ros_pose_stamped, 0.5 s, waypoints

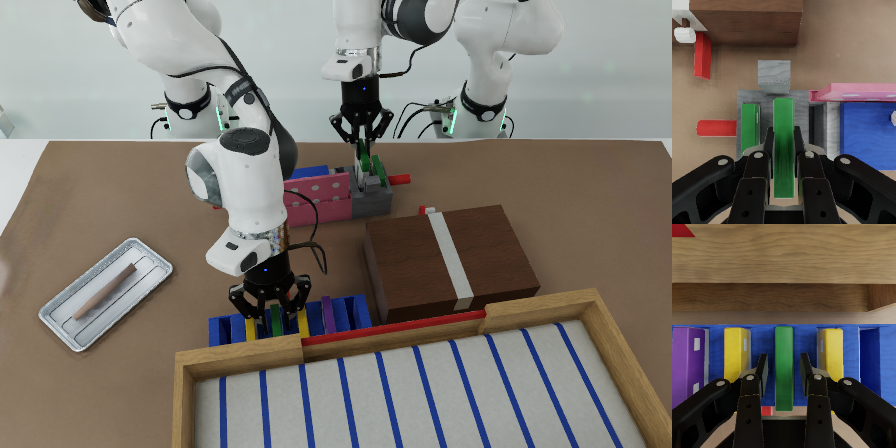R 702 -113 99, 37 6 -93, 16 -99 0, 35. L 335 51 157, 37 6 -93, 18 -98 0, 17. Camera 1060 -13 860, -60 1 -80, 1 100 0
right_pose: {position: {x: 0.7024, y: -0.1133, z: 0.0991}, orientation: {x: -0.978, y: -0.080, z: -0.191, w: 0.016}}
right_gripper: {position: 0.0347}
left_pose: {position: {x: 0.3346, y: 0.0506, z: 0.1565}, orientation: {x: -0.978, y: -0.087, z: -0.189, w: 0.016}}
left_gripper: {position: 0.0167}

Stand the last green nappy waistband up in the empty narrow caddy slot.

right_pose: {position: {x: 0.6997, y: -0.1140, z: 0.1004}, orientation: {x: -0.979, y: -0.081, z: -0.189, w: 0.014}}
right_gripper: {position: 0.0003}
left_pose: {position: {x: 0.3346, y: 0.0506, z: 0.1315}, orientation: {x: -0.978, y: -0.086, z: -0.191, w: 0.018}}
left_gripper: {position: 0.0001}
